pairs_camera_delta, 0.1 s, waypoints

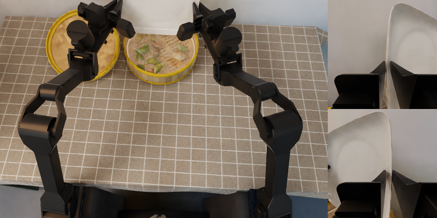R 102 -324 784, -40 -90 17, 91 -36 23, 8. L -143 -335 783, 47 -87 18, 87 42 -24, 7. Camera 801, 1 -38 -93

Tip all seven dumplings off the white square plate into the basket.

R: position x=+1 y=+1 z=-1 rotation rx=+7.1 ry=+0.6 rz=-0.2 grip=-8 | L: position x=-1 y=+0 z=-5 rotation rx=+8.2 ry=+0.4 rz=-0.6 grip=-7
